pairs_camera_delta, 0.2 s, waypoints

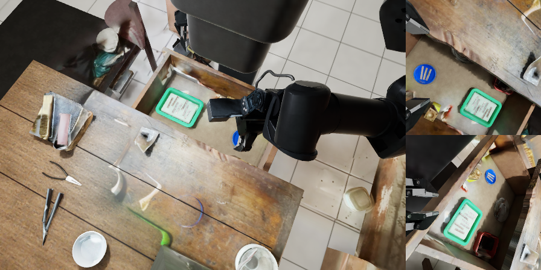R -43 -316 839, 11 85 52, -99 16 -6, 26. L 90 -11 681, -30 30 90, -10 -95 29, 100. Camera 691, 0 -30 -96

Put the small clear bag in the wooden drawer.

R: position x=+6 y=-3 z=+41 rotation rx=-0.5 ry=+1.4 rz=+1.7 grip=+1 | L: position x=-104 y=+33 z=-27 rotation rx=+0.5 ry=-3.0 rz=-15.1 grip=-1
